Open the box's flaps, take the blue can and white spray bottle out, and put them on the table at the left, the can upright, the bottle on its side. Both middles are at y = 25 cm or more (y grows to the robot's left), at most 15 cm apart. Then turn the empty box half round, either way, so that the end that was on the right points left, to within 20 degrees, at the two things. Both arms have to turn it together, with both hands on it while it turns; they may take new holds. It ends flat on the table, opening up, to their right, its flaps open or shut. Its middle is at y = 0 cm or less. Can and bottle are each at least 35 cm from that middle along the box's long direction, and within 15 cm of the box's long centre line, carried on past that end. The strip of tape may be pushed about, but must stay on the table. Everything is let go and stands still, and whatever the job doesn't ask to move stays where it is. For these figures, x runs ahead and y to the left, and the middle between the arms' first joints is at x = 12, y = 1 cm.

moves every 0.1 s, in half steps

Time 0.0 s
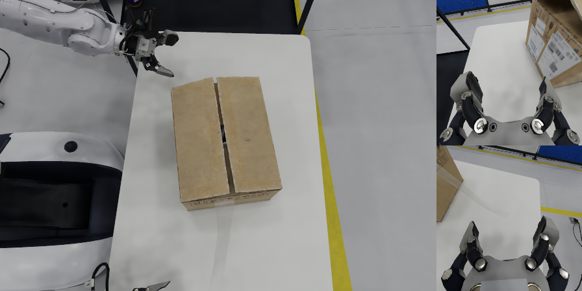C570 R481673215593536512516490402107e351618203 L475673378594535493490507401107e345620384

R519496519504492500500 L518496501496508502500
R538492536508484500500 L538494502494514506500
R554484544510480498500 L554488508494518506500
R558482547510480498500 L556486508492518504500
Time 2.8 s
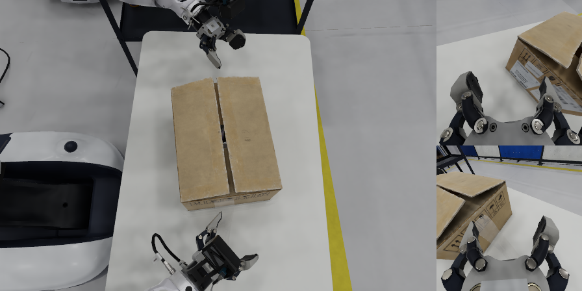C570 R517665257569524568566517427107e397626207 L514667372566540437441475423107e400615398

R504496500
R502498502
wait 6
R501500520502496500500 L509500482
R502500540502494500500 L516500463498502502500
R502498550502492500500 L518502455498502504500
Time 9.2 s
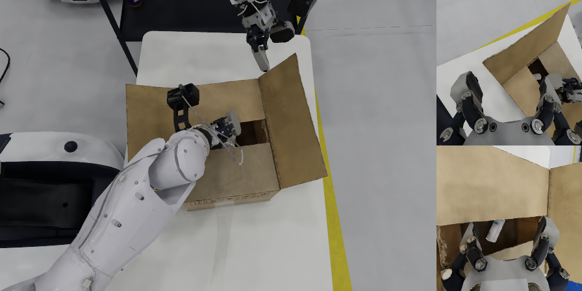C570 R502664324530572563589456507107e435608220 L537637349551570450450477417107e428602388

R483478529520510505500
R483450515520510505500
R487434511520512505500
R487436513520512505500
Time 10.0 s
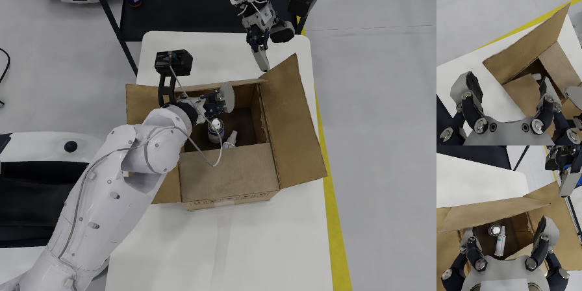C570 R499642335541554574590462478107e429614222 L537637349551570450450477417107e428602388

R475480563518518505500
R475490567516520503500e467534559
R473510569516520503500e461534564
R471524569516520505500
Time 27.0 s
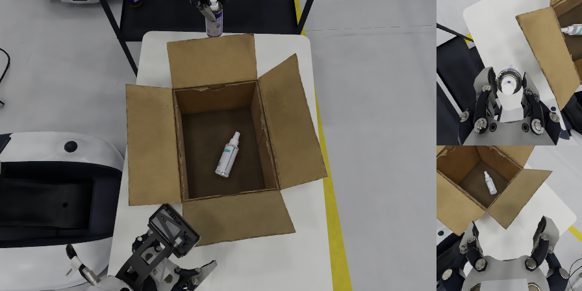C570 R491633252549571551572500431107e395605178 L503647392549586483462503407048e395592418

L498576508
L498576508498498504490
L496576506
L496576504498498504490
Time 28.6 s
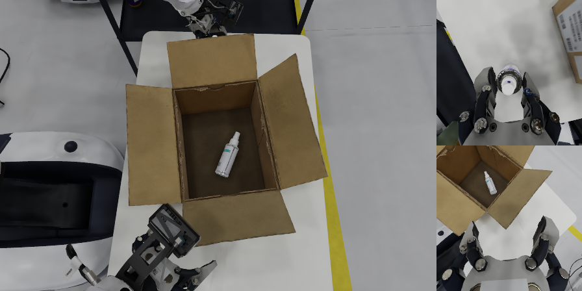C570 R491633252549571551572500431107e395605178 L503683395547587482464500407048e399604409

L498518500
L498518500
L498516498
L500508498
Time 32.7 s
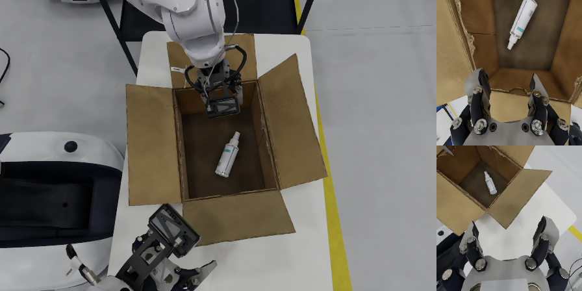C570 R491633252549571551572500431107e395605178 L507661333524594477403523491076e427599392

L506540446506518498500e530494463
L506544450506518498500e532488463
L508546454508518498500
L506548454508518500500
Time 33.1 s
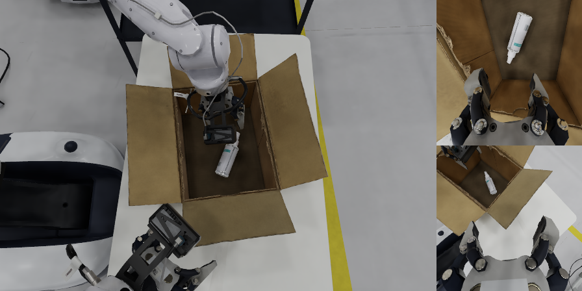C570 R491633252549571551572500431107e395605178 L508671321522595478403524507076e433598383

L504548454508520500500
L503528474504512500500e523480473
L503526480504508500500e523476477
L509528486508510498500
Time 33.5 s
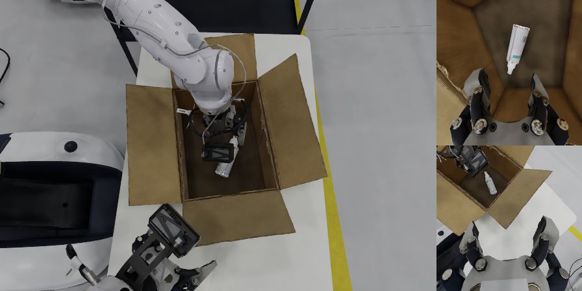C570 R491633252549571551572500431107e395605178 L509677315520596479404524517076e437597376

L505532478506512500500
L503518486502508500500
L504514492502506500500e515482483
L504516492504506500500e517478481
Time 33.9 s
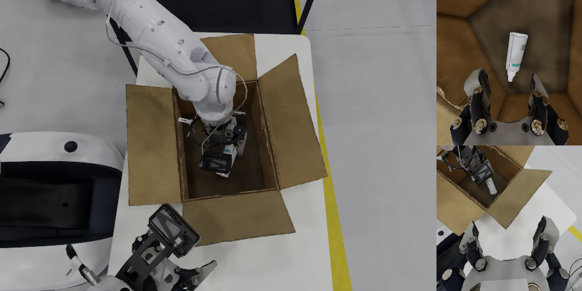C570 R491633252549571551572500431107e395605178 L509682311519596480406523523076e439596371

L504514494506506498500
L502512494502504500500
L502512494500504500500
L502512494502504500500
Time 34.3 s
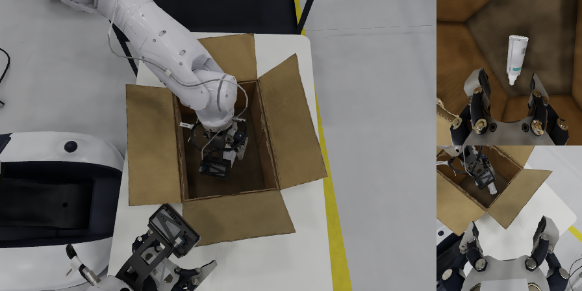C570 R491633252549571551572500431107e395605178 L509685309519596481407523527076e441594367

L502512494502504500500e511484478
L502510494e513480483
L506504504
L502500504
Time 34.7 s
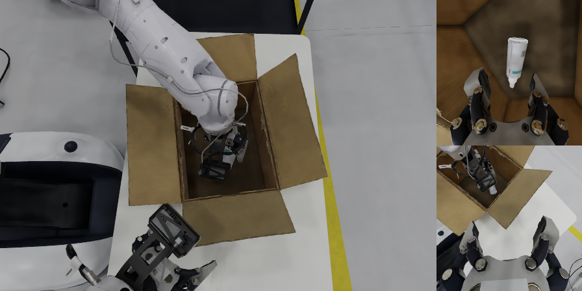C570 R491633252549571551572500431107e395605178 L509687308518597481407523529076e442592364

hold
hold
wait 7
L500518498500502500500
L500536498
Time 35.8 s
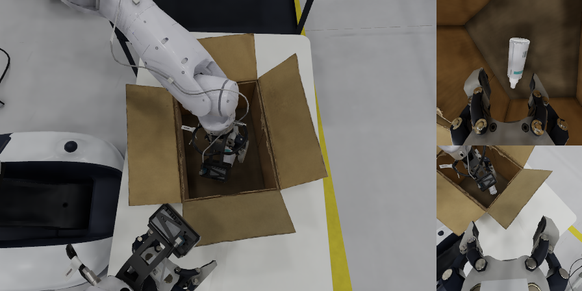C570 R491633252549571551572500431107e395605178 L510688308519596480407524529076e442593363

L496550500
L494554500502502502500
L496548500
L496540500
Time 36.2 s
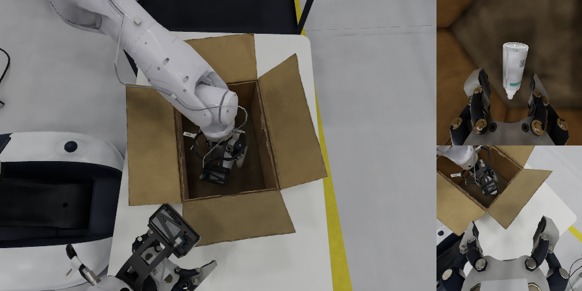C570 R491633252549571551572500431107e395605178 L510697308518596480408523530076e441596356

L496530502502500500488
L496522502500500500488
L498514500500500500460
L498508500502500500460e503496486
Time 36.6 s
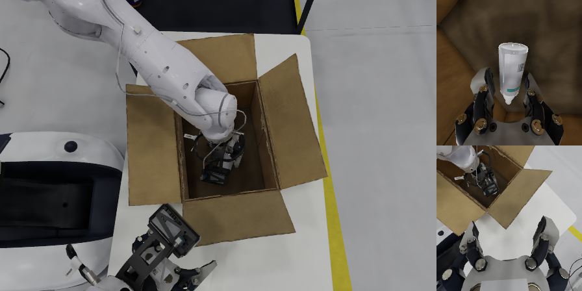C570 R491633252549571551572500431107e395605178 L510700308518596481407523529050e440598353

L496504496500502502460
L498500500502502500460
L500480502502500500460
L498460498500502500460
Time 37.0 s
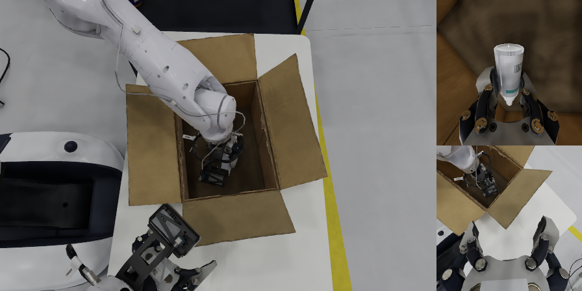C570 R491633252549571551572500431107e395605178 L509699308517597482407522530042e441596355

L498430510498496500490
L491412522498492500490
L483404529498494498490
L473404529496496498490
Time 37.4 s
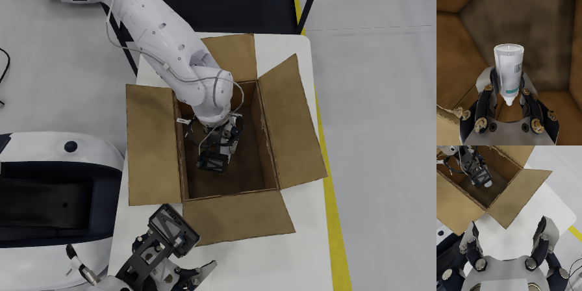C570 R491633252549571551572500431107e395605178 L507682314519597483406523526042e442588372

L463408532496496498490
L460410538e484442585
L461428532e483446567
L465444532
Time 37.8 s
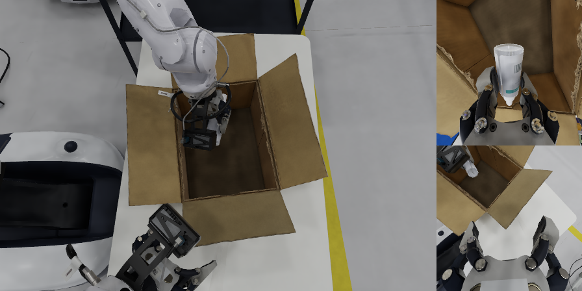C570 R491633252549571551572500431107e395605178 L500665321521596482406525524042e439579388

L475476519
L490494506
L494504500
L494504502
L496504502
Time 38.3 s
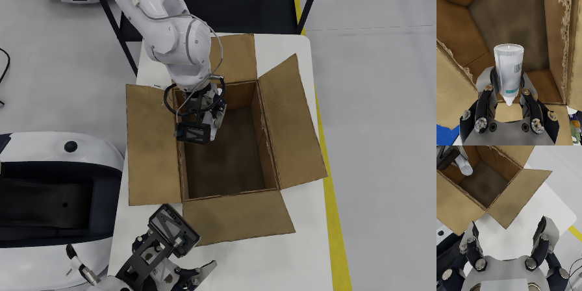C570 R491633252549571551572500431107e395605178 L498663323521596481406525524042e438577391

L496504502
hold
hold
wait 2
L483480513502498500490
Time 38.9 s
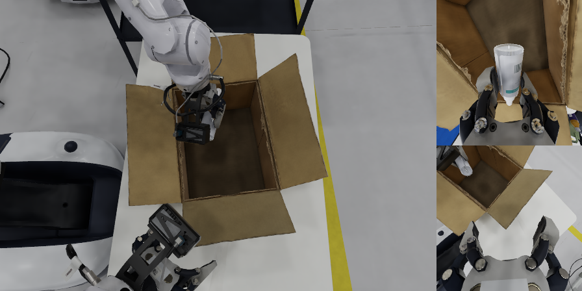C570 R491633252549571551572500431107e395605178 L497663323520596482406524524042e437576392

L465460527
L454450536504500500490
L450450538
L452454534502500500490
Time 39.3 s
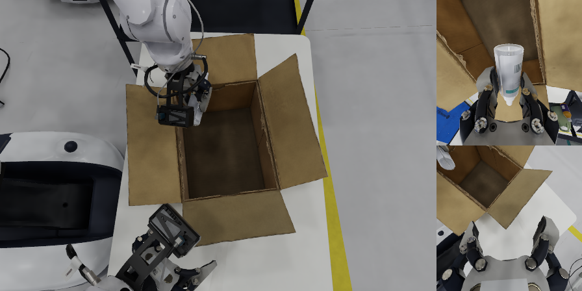C570 R491633252549571551572500431107e395605178 L488654331520597485406523523042e431571401

L452458536502500502490
L452464536
L450466538504502500490
L448472540
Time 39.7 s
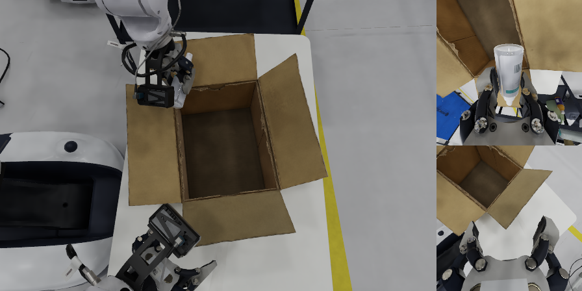C570 R491633252549571551572500431107e395605178 L479647338519597487405522524042e423567409

L448476538502504500490
L448482544500504502490
L446486544500506502490
L448494546
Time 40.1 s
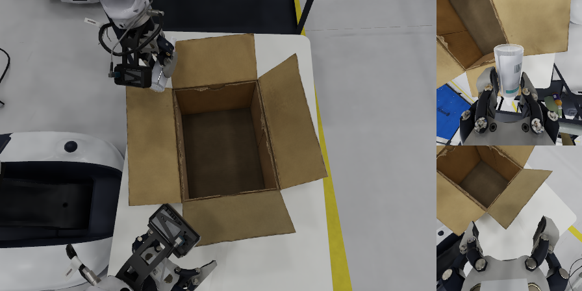C570 R491633252549571551572500431107e395605178 L469643347518597487406521527042e412565417

L448500546500506500490
L450508548498508500490
L452516550498508500490
L456526552498508500490
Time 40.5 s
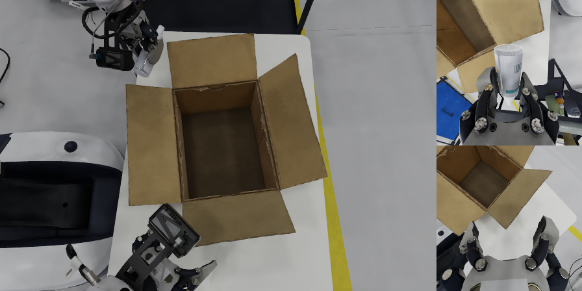C570 R491633252549571551572500431107e395605178 L460645357519597485408523532042e397566423

L460534550498510500490
L468542551496510500490
L474548549496510500490
L484554551498510500490
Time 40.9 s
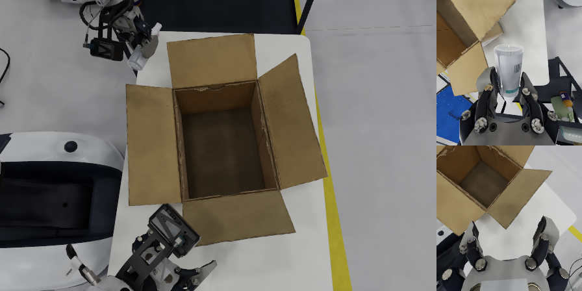C570 R491633252549571551572500431107e395605178 L455653366520596480412526539042e386567426

L490558548498510502490
L498560544498508502490
L504562542498508502490
L508564536500510502490
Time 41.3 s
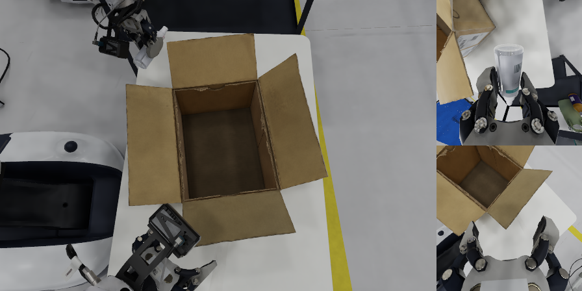C570 R491633252549571551572500431107e395605178 L456664375518596477415527545042e386568426

L513564533500510502490
L517564527500508502490
L519566527500508502490
L521566523500508502490
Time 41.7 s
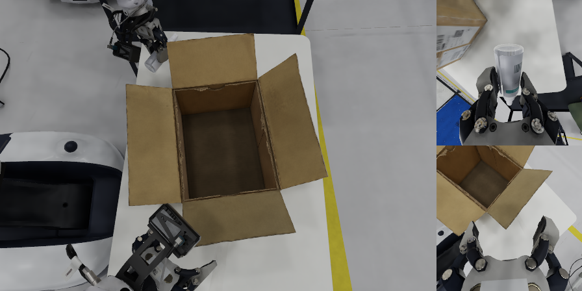C570 R491633252549571551572500431107e395605178 L461676379517595475418528550042e393570424

L521566523502508504490
L523566519504508504490
L525564517504506504490
L514540511
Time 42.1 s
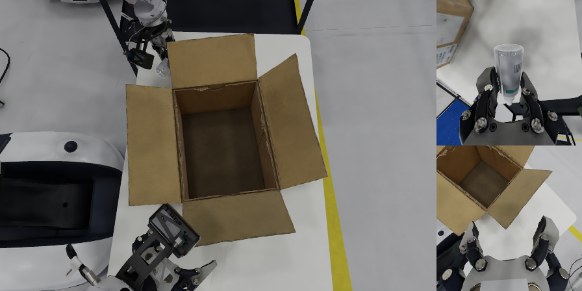C570 R491633252549571551572500431107e395605178 L465687382514596475420526554042e403574421

L514536509502504502490
L516538507
L514540507502504504490
L506526506
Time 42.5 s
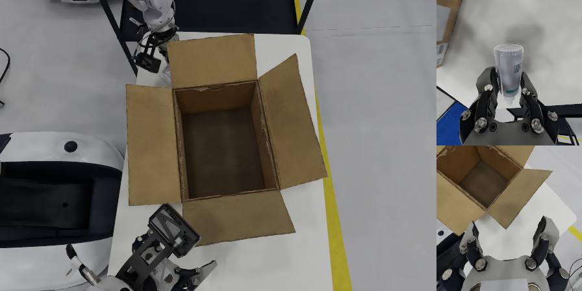C570 R491633252549571551572500431107e395605178 L469695384512596476421524556042e409578417

L504522502
L500524502
L496524500
L496520500
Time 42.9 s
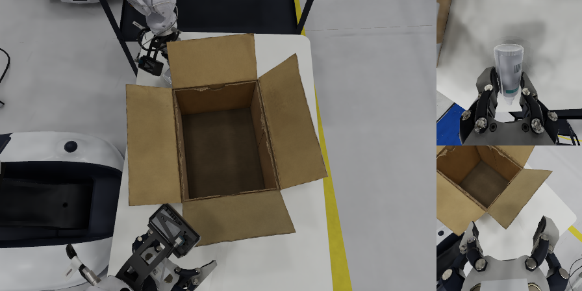C570 R491633252549571551572500431107e395605178 L469698384512596476421524557042e411580416

L498518500
L498518500
L498518500
L498514500
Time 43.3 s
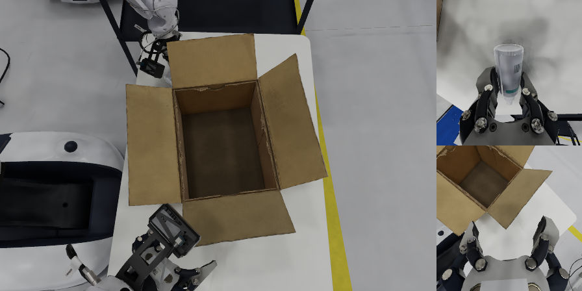C570 R491633252549571551572500431107e395605178 L470701384512596476421524557042e412582414

L498508500
L496504500
L496502498
L496502498
L496502498
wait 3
L498500500500502500531
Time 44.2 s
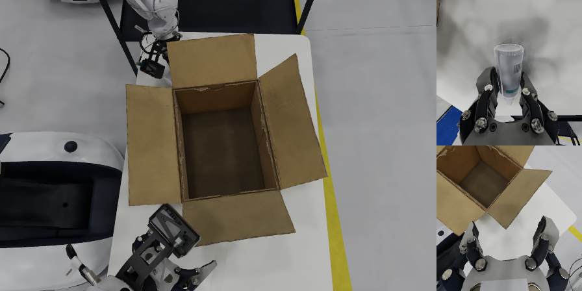C570 R491633252549571551572500431107e395605178 L469702384512596476421524557042e412582414

L498500500500502500531
L498470502500498500528
L500440504498494498513
L504422510494486494500
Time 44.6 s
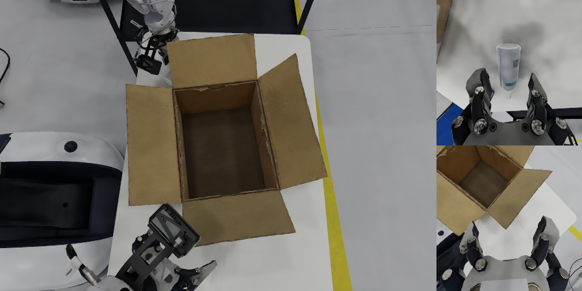C570 R491633252549571551572500431107e395605178 L468695385512596476420524554071e408578417

L504422510492480492500
L501422512490476492500
L502450506494486494500
R508506510498498500500 L504450506494486494500
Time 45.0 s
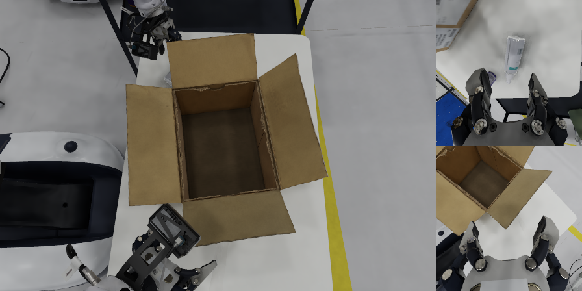C570 R491633252549571551572500431107e395606179 L467683386519594473414529542072e398573423

R515510519494496500500 L502434504492480496500
R519508525494496500500 L506424510492476494500
R523506527494496498500 L510422502492476494500
R525508529494496498500 L508422498492474496500
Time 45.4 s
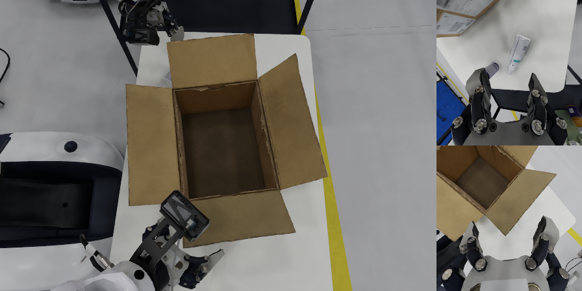C570 R494636256547573549574497433107e400608182 L467672387525593471409532527072e390569425

R523508527496496498500 L510430496494476496500
R525508529494496498500 L512432493494474496493
R527512531492496500500 L515426487492470498493
R521506529494496500500 L513440489494478496495
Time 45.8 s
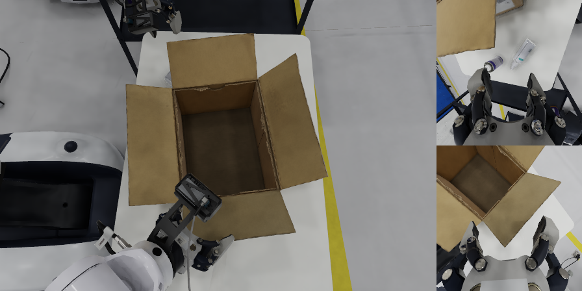C570 R499639262546576547576494435107e407610188 L468657385532591473406534505067e382566426

R525506529494494500500 L517444481494478498478
R529512533492494500500 L519442473492468502479
R521506527 L519454479494480498484
R521506529496496498470 L519464471496480498474
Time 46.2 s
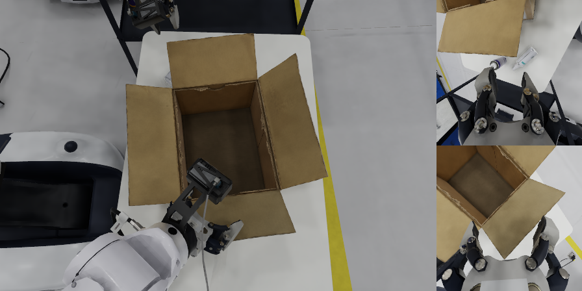C570 R503642267545578545578491437104e413612193 L471648380535590475407533486044e382566426

R529512531492496500470 L524462461494468502478
R532514539490494502460 L531462439492466504467
R534510542490492500464 L533472437492466504477
R536510540490494500460 L531486433492468504479
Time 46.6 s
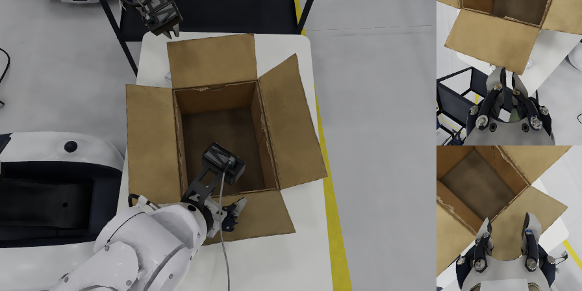C570 R509645274542581541580488441054e421612201 L476643370538590479412528460006e390567425

R534512540488494501460 L531494433492468504490
R534512540488492503460e552480542 L529504433494470506500e567530481
R536512542490492504467e552476542 L527510433494472506500e567536475
R538512538488494503481 L527518433492472506500
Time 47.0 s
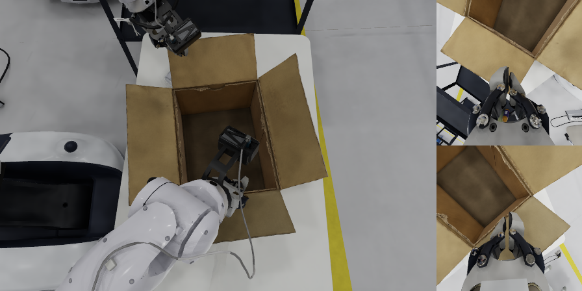C570 R515650281538585536583486446002e430609209 L481645356538591483423522440000e403571421

R536512538488494503500 L527522437492472506500
R534514538488492503500 L525530441494470506500
R534518536488492505500 L524534443494472504500
R523508523492496504500 L515520467496484502500
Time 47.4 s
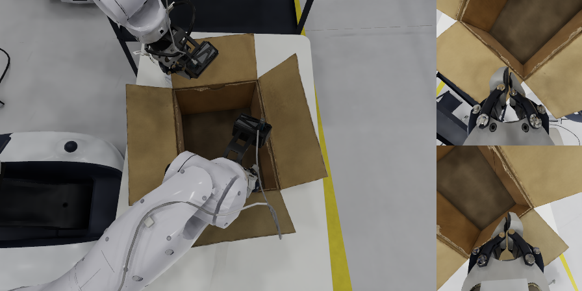C570 R521654287533590530586485451000e437605220 L485651345538592486435516426000e415576414

R521506521494496502500 L513520475496486502500
R521512519494494504500 L517524475496480502500
R519514521492494504500 L513526467496482504500
R515504513 L511514480498490502500
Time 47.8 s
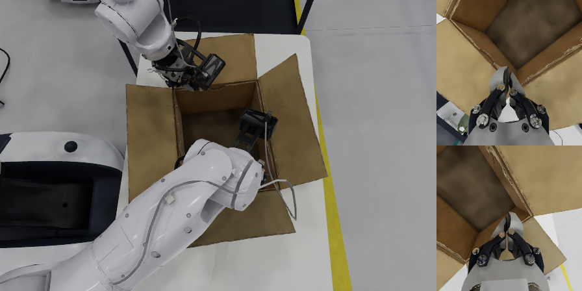C570 R524657291529592527588485455000e441602227 L487655340537592488443512418000e420580410

R512502511496498502500e515480515 L511512486498492500500
R510506508e515480515 L510514490498490500500
R512504509496498500500 L509514488498490502500
R510504506 L508510490498490500500e505520488
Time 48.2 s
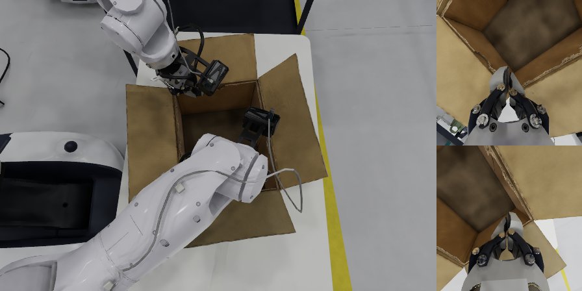C570 R525659292528593525588486456000e443599230 L488658337536593490449511415000e422582407

R508502506498498502500 L508508492498492500500e502518490
R508502506496498502500 L506510492498492500500
R510502506 L508508492498492500500
R508500506498498500500 L506508492
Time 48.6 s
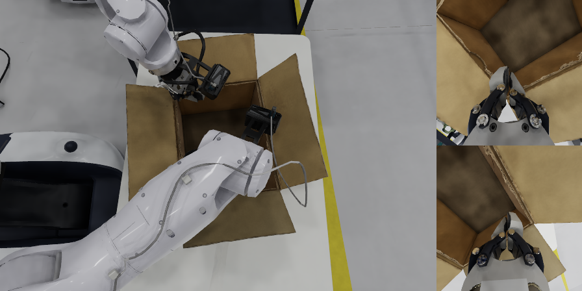C570 R526661293526594524589486457000e444598233 L489661336536593490453509412000e423585405

R506498502 L506502496
R504496502 L506498500
R504494502 L506498502
R504496502 L506498502
R502496502 L506498500
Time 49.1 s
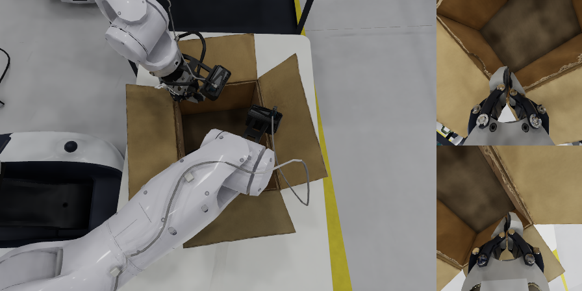C570 R527661293526594524589486457000e444597234 L489661335536593490453509412000e423585405

R502496502 L504498500
hold
hold
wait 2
R500520498 L500518502
